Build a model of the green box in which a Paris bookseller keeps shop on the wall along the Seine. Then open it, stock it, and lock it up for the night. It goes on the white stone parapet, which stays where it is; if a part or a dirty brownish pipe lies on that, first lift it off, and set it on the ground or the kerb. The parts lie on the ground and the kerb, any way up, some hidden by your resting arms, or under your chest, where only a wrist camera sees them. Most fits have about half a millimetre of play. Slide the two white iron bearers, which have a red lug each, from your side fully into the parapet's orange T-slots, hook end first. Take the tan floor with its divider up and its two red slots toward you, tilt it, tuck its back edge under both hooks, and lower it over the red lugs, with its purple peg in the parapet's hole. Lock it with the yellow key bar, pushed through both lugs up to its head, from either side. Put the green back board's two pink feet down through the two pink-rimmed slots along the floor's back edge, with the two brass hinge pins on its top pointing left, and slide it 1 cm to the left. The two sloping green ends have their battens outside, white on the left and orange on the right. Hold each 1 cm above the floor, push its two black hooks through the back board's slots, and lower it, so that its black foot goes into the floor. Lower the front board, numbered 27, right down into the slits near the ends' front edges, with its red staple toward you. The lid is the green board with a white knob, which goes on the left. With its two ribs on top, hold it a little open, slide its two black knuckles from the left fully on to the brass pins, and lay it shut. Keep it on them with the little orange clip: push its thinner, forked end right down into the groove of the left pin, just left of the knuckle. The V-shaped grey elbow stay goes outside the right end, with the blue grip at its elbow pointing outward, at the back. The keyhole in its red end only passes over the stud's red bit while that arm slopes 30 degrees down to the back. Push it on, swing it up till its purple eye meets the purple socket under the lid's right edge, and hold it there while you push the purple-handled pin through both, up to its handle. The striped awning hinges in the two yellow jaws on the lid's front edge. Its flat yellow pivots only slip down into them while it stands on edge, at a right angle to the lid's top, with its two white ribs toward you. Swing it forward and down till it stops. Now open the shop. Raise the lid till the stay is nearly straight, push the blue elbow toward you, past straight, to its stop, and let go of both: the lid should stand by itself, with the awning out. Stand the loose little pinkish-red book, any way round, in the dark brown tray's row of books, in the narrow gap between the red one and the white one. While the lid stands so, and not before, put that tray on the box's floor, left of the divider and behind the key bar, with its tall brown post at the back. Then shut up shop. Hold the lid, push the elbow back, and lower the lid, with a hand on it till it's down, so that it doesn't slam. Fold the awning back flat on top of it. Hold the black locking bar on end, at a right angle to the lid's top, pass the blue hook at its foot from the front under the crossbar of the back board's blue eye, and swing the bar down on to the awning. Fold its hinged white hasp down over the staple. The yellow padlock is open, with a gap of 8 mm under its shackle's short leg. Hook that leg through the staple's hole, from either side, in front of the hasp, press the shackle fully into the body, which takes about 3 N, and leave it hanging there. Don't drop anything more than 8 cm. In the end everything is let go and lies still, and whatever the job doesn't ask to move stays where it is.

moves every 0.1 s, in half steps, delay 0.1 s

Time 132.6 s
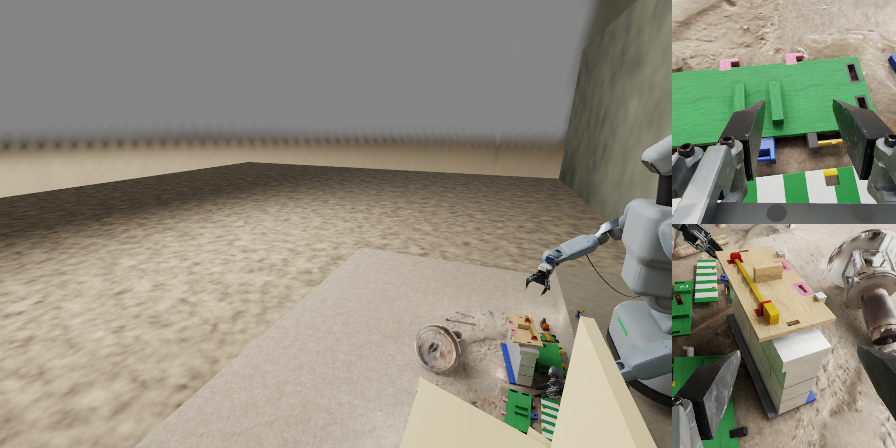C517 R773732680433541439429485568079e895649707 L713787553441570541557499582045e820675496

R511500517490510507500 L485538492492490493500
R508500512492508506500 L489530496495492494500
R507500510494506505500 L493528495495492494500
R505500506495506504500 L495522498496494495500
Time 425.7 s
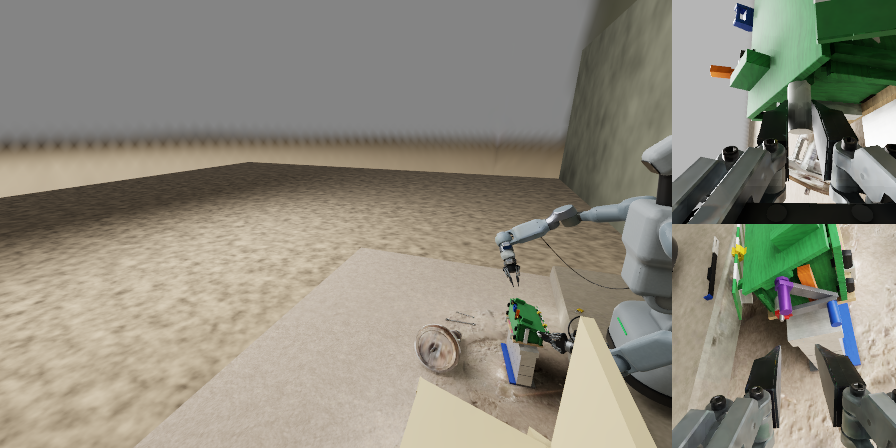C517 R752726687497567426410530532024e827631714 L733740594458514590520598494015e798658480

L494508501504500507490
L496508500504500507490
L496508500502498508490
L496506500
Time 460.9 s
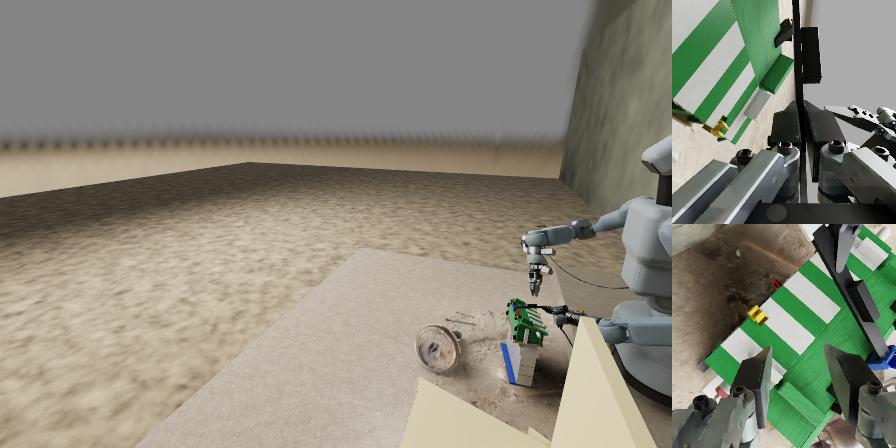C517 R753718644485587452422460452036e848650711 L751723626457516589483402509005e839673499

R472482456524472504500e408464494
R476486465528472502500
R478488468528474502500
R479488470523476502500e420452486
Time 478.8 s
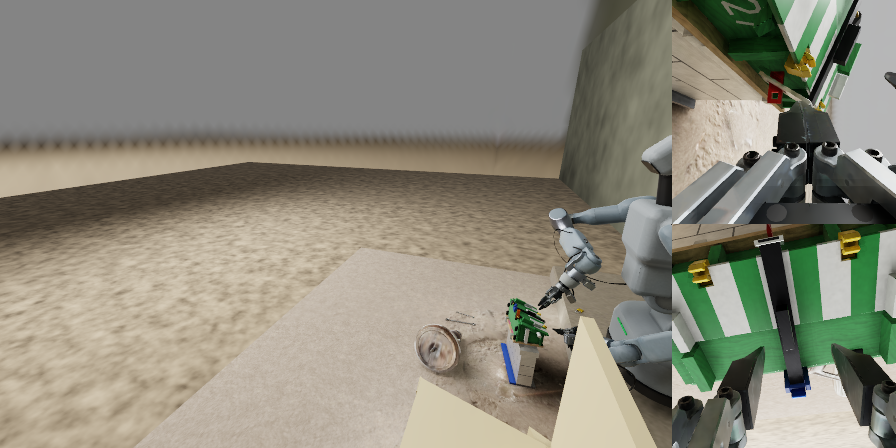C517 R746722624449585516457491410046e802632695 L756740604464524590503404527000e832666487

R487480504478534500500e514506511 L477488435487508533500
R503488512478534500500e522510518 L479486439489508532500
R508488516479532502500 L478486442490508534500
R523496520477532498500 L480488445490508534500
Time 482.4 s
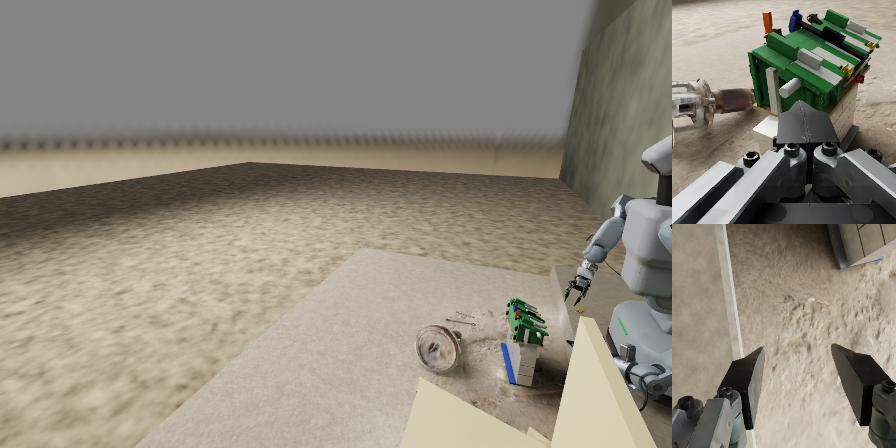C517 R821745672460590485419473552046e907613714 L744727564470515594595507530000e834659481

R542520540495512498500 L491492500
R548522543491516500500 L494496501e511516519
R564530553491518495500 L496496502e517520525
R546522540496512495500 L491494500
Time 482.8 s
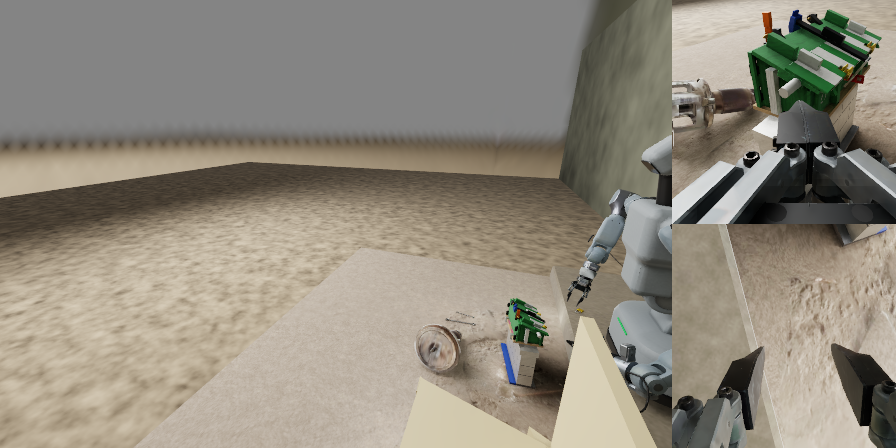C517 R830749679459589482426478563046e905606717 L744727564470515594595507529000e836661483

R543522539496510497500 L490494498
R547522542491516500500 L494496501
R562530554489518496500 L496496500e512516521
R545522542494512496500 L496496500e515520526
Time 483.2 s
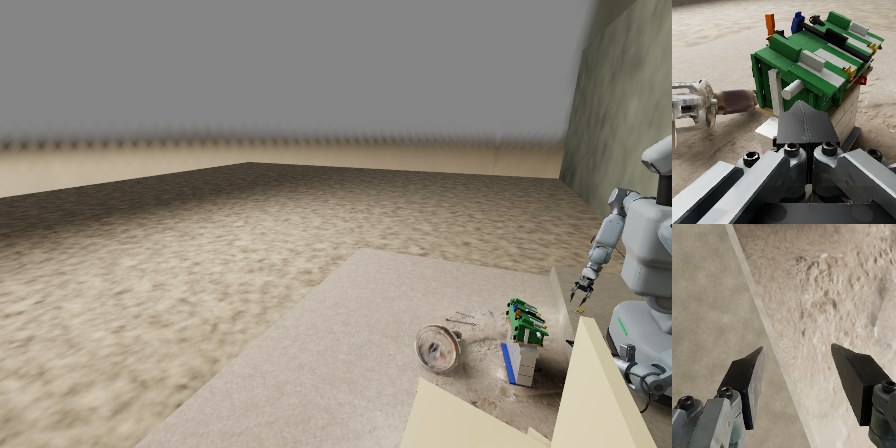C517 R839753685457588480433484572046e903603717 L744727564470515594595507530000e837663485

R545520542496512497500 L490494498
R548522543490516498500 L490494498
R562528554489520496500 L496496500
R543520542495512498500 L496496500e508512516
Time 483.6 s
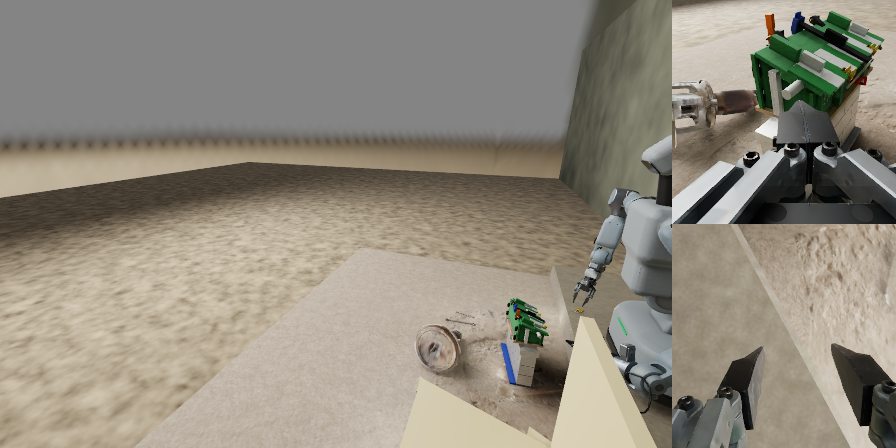C517 R848757692456587478441491580046e903604717 L743726564469515594595507530000e839665489

R543520539496508497500 L496496500e510514520
R545522542493512499500 L491494500
R561528552494514496500 L493494499
R544520541496508497500 L496496500
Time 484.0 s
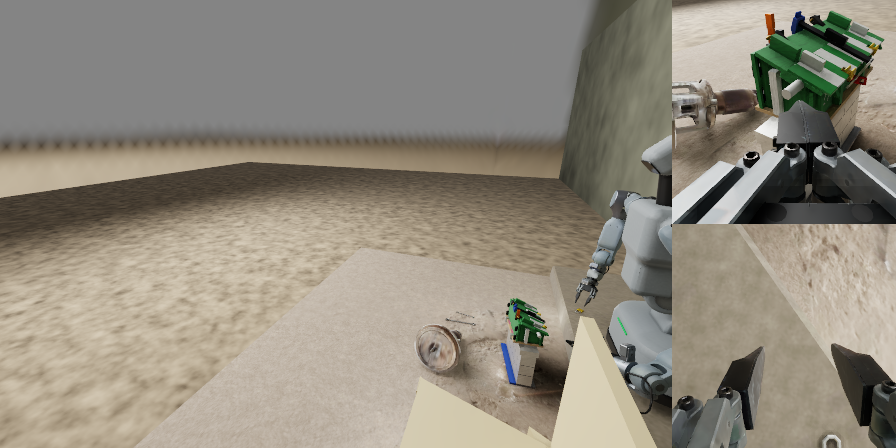C517 R857761698454586476449497586046e905606716 L743726564469515594595507530000e840666491

R541518542499504498500 L496496500
R545520547500504500500 L496496500
R557526557502504499500 L497496499e503508512
R541518542 L498498501e504508513
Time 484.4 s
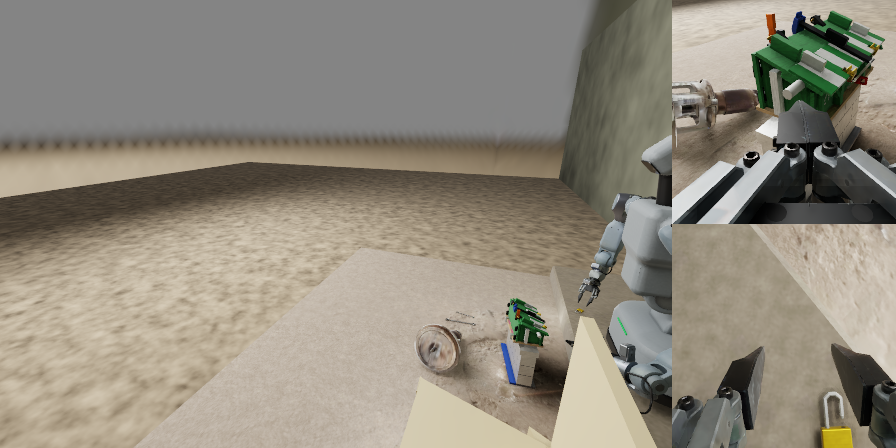C517 R866764705454585475452499588046e908610714 L743726564469515594595507530000e840667491

R538518546 L496498502
R541518551 L497498499
R549522559
R533516550
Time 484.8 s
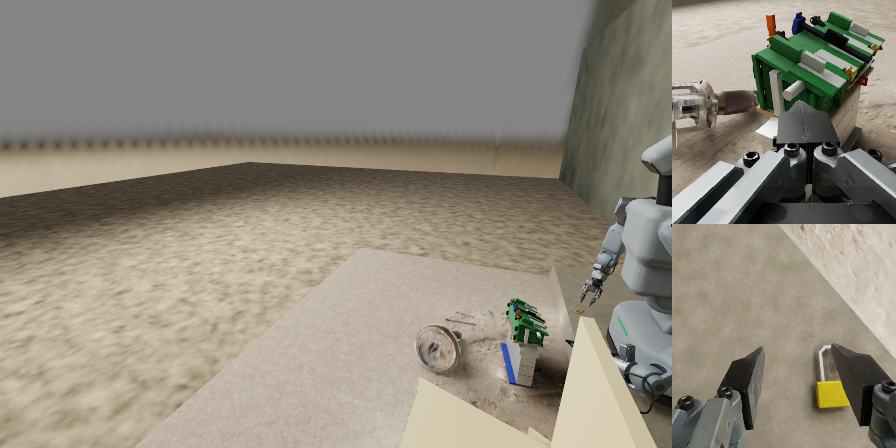C517 R875768712454585475452500588046e911615712 L743726564469515594595507530000e841668492

R525510546
R519508544
R517508543
R511506537
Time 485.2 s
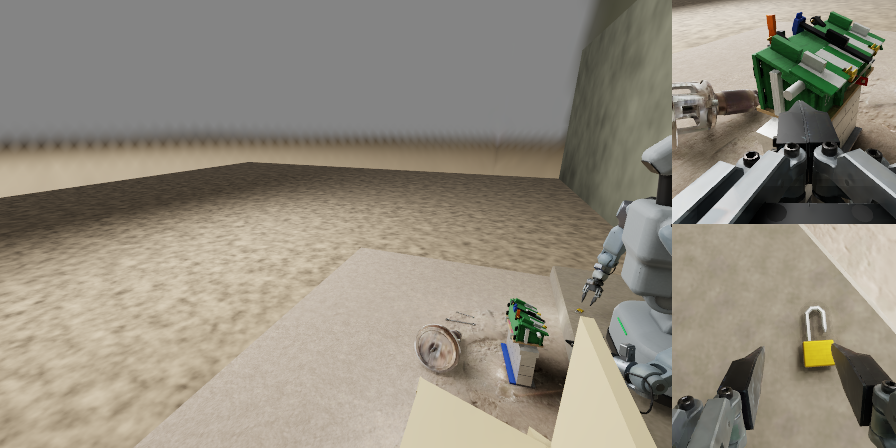C517 R881771719455586475452500588046e913620710 L743726564469515594595507530000e841668492

R509504531
R507502528
R505502524
R505502524
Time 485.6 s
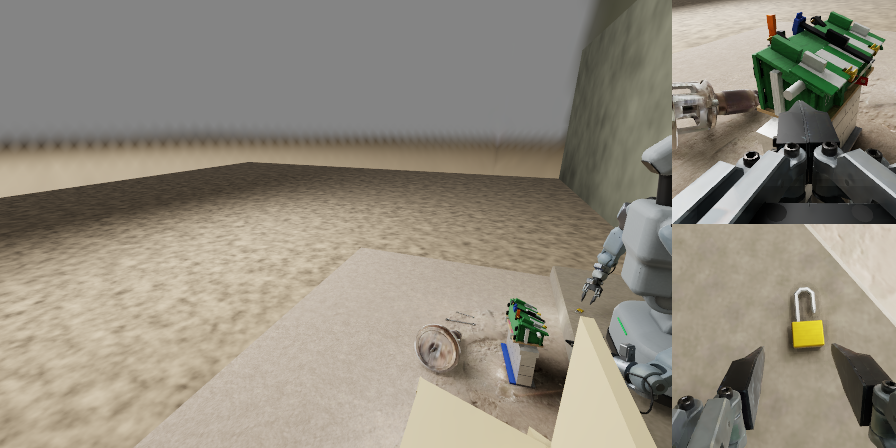C517 R884772722454586476452500588046e913623709 L743726564469515594595507530000e841668492

R504502522
R505502524
R501500520
R498500514e509506491
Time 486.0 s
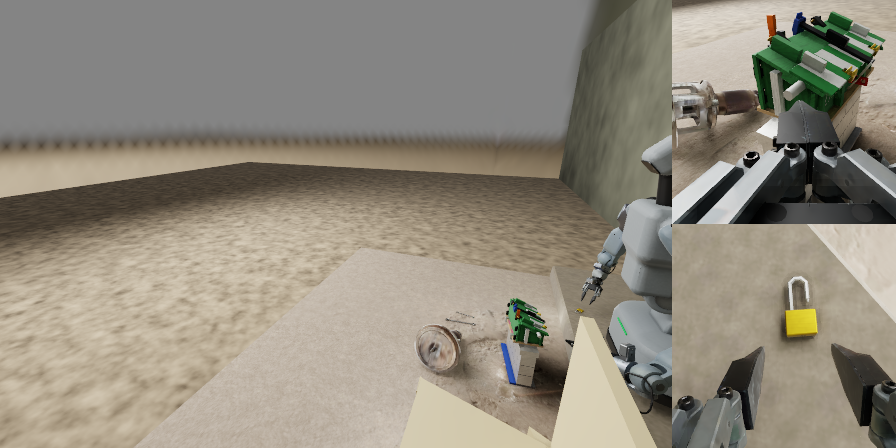C517 R885772725454586476452500588046e914625708 L743726564469515594595507530000e841668492

R495500509e509506491
R500500509
R502500508
R502500508
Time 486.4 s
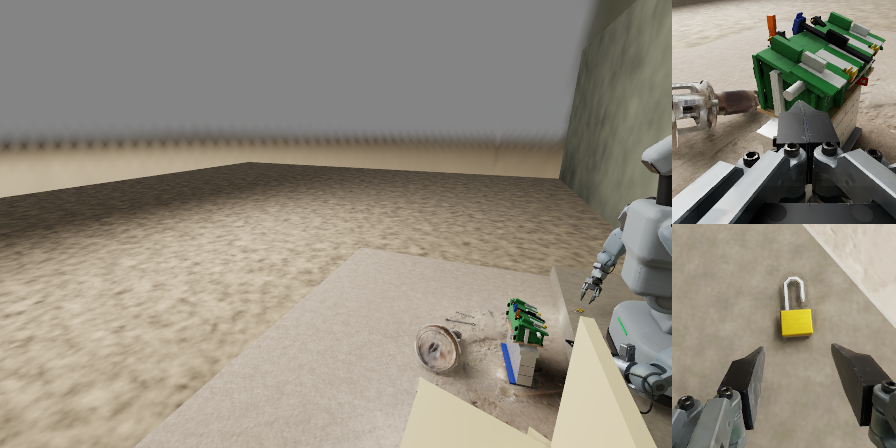C517 R885772726454586476453499588046e915625707 L743726564469515594595507530000e841668492

R501500506
R501498506
R499498507
R499500507
R497500508
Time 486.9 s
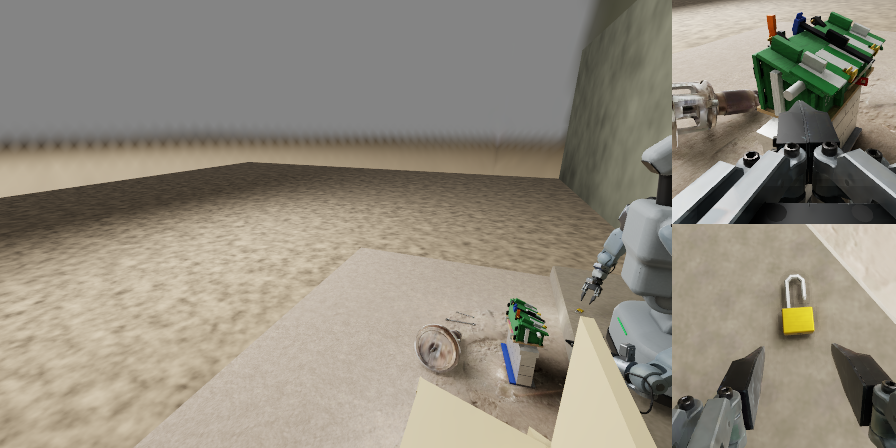C517 R885772726454586476453499588046e915625707 L743726564469515594595507530000e841668492

R497498508
R497498508
R497500508
R497500508
R497498508
R497498508
R497498508
R497500508
R497500508
R499500507
R498500505
R498500505
R498500505
R498500505
R498500505
R498500505
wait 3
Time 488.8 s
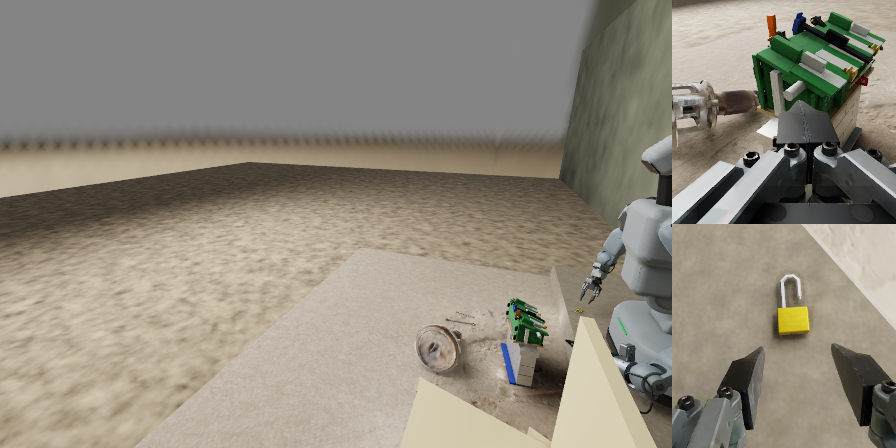C517 R885772726454586477453499588046e915626706 L743726564469515594595507530000e841668492

hold
R490520494
R482536491499500498500
R475538490
R481530498499500498500
R490520498
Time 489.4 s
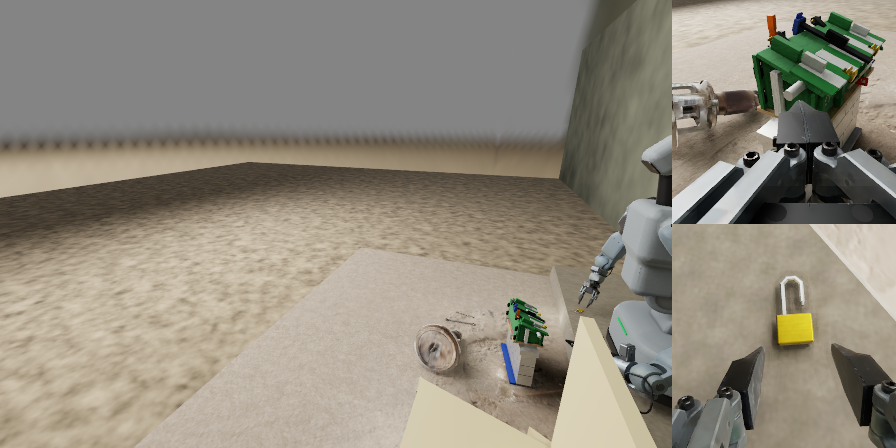C517 R882778725455586476452500588046e915632704 L743726564469515594595507530000e841668492

R492516497
R494516496
R495516494
R496508497e507514488
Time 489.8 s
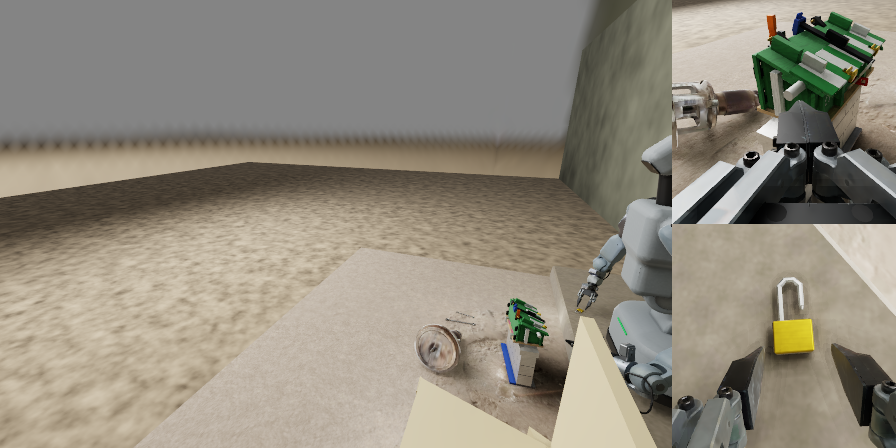C517 R880782724455586476452500588046e914636703 L743726564469515594595507530000e841668492

R498508496e509512487
R496510500
R496512497
R495510498
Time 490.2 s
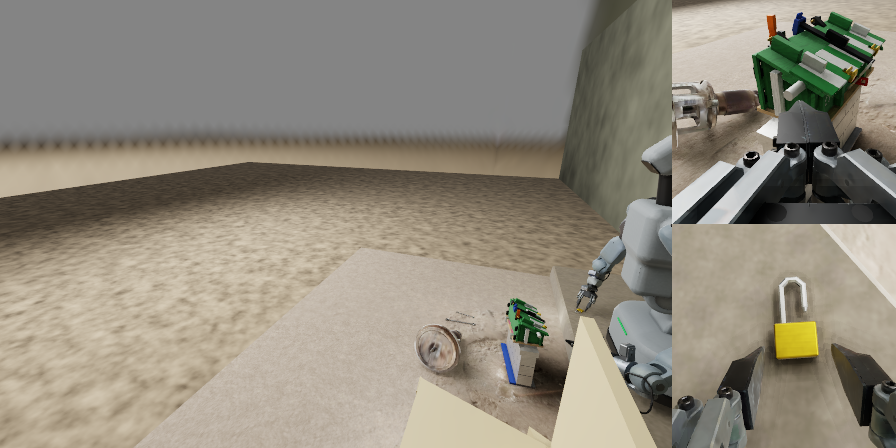C517 R879784723456586476452500588046e915638701 L743726564469515594595507530000e841668492

R497506499
hold
hold
hold
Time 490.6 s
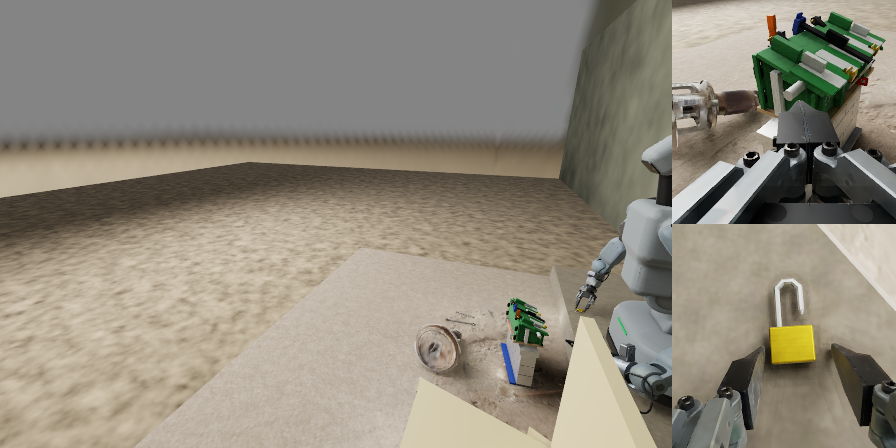C517 R878785723455586476453500588046e914640700 L743726564469515594595507530000e841668492

hold
R501500497500498500460
R502500499500498500460
R500500500500500500464
R500500500500500500472
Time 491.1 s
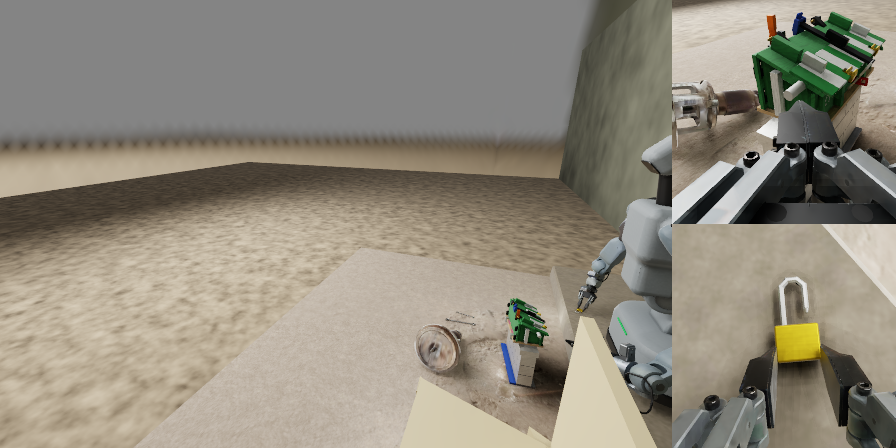C517 R879785723456586476452500588029e914639701 L743726564469515594595507530000e841668492

R499500498500500500472
R499500498500500500472
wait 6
R500470500
R500440500
R466432485502492499490
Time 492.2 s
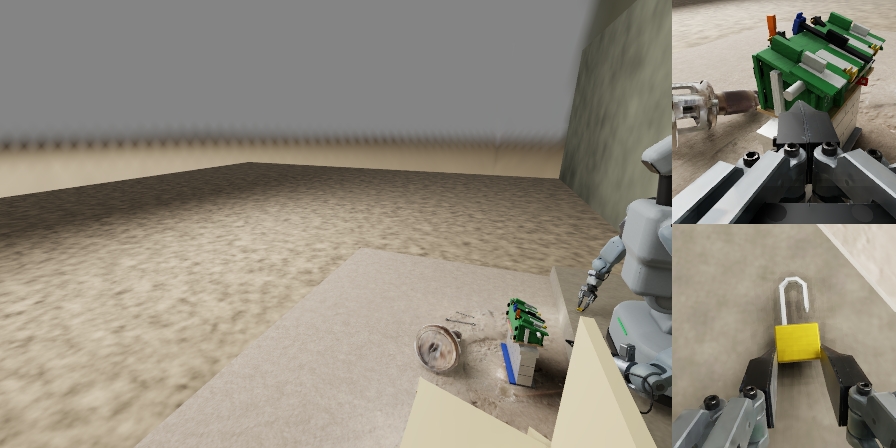C517 R879781723456586476452500588029e915635702 L743726564469515594595507530000e841668492

R434442461501486497490
R420456446498484501490
R431466449498486501490
R438472455500486500490
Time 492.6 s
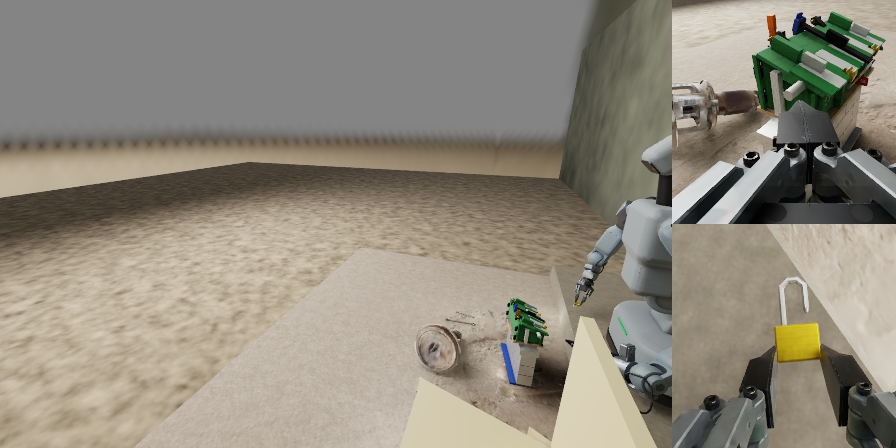C517 R868771718460588474445500584029e913620709 L743726564469515594595507530000e841668492

R455480471501490502490
R454482469503490505490
R448482463504488505490
R437476453504486505490
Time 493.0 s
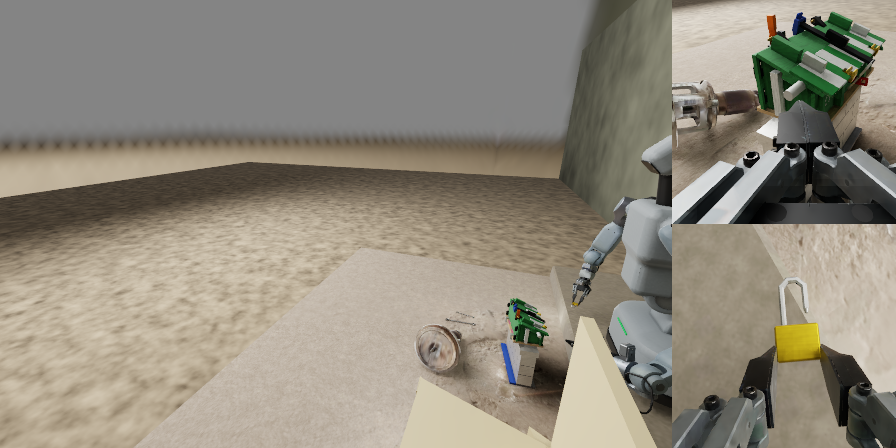C517 R858767710462588472438497578029e910616712 L743726564469515594595507530000e841668492

R456482468502490504490
R451484468504490507490
R448486463508488507490
R435480449507486510490
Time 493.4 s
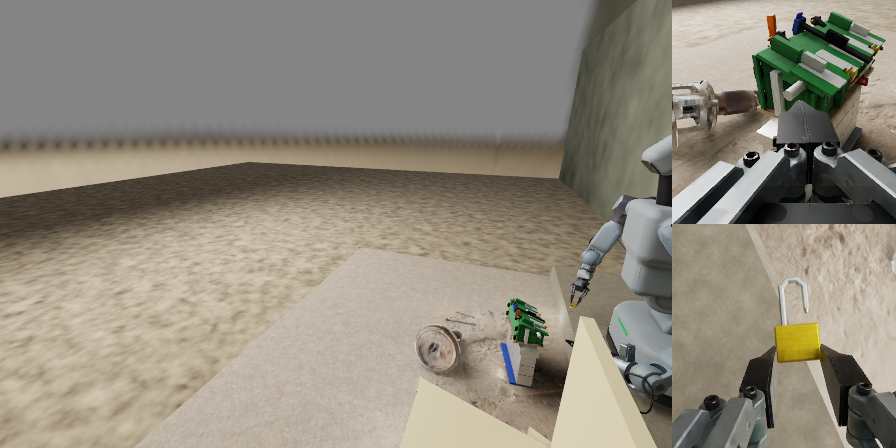C517 R851765704462588473432494573029e909614713 L743726564469515594595507530000e841668492

R453484467504490507490
R453486467504492509490
R448488463507490510490
R438484446506488513490
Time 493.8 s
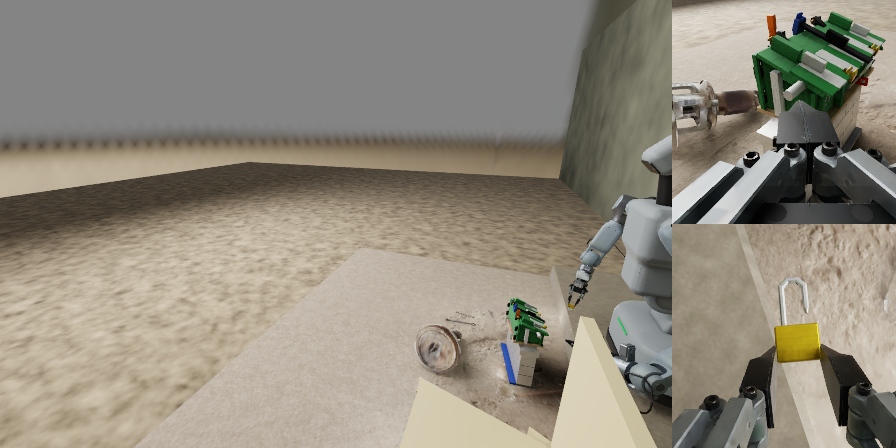C517 R842763696460588474427487567029e909614713 L743726564469515594595507530000e841668492

R455488466504492509490
R454488465504492509490
R448490461508490512490
R436486447506488517490
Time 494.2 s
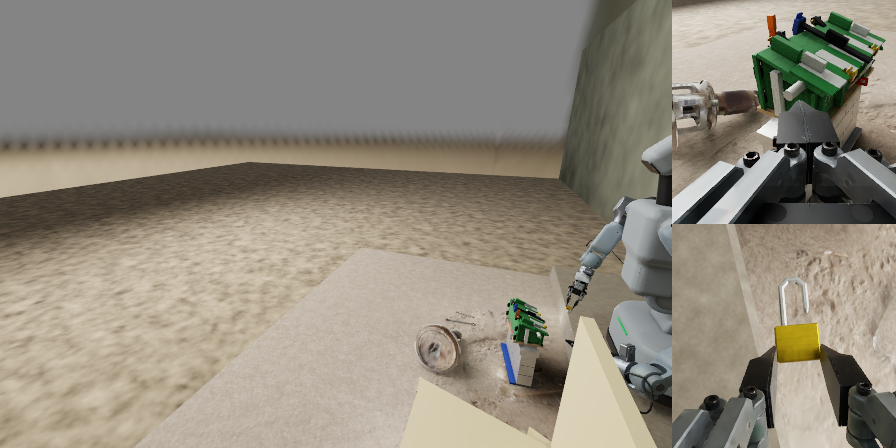C517 R833761688456586475423479561029e910617712 L743726564469515594595507530000e841668492

R457490463505492511490
R458492465504494509490e496518497
R449492458507492514490e497528495
R441490447508490516490
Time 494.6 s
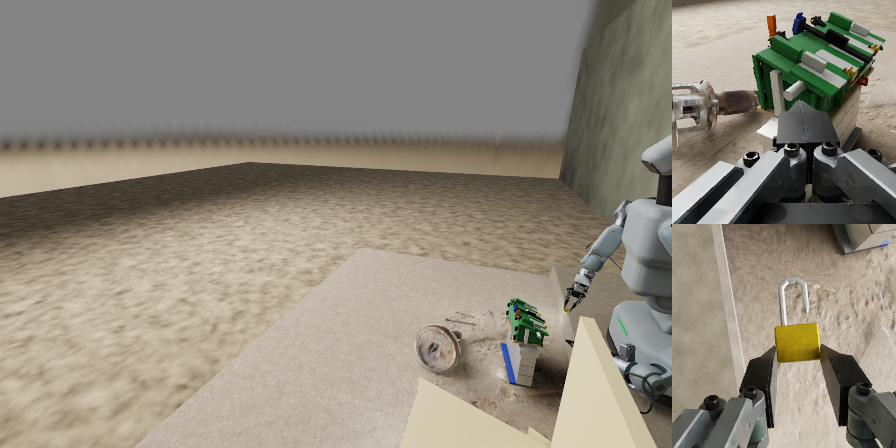C517 R824760680451584476422469554029e911622710 L743726564469515594595507530000e841668492

R462492463504492509490
R458490465503494512490
R449494460508492516490
R442492444507492519490
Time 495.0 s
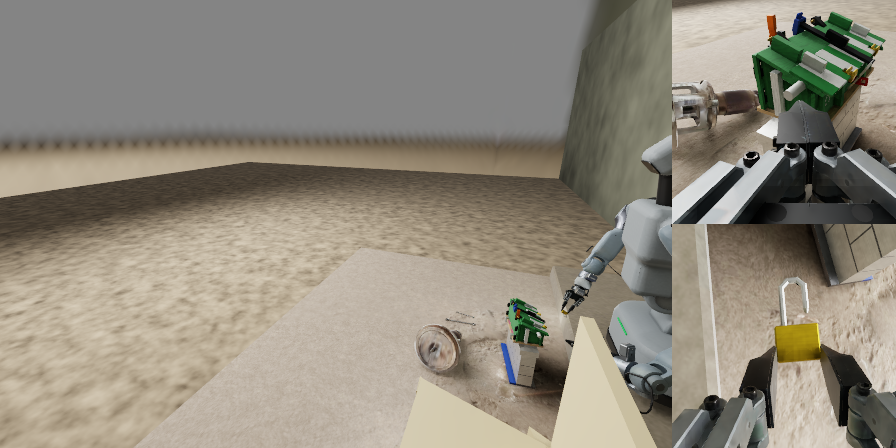C517 R815758671445580477422460547029e912628708 L743726564469515594595507530000e841668492

R461494466503494512490
R460494468503494512490
R450496462508494516490
R444496449507494519490
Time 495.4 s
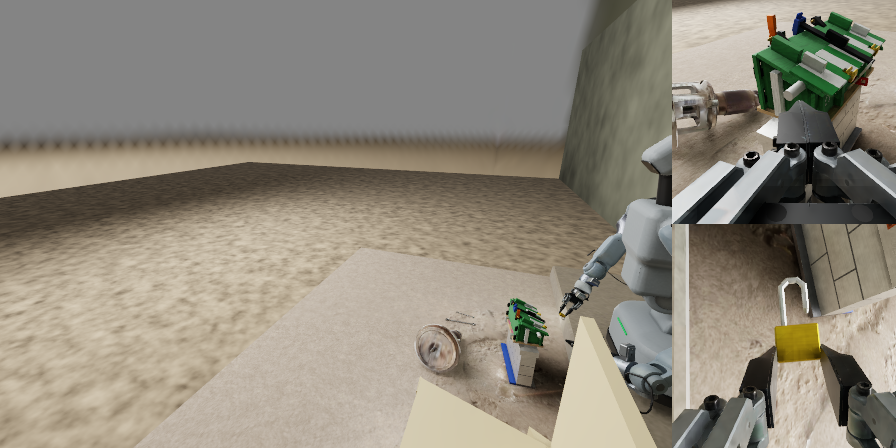C517 R806757663438575478424450541029e912636704 L743726564469515594595507530000e841668492

R462498467505496511490
R460498473505496511490
R448498463508494516490
R443498452507494519490
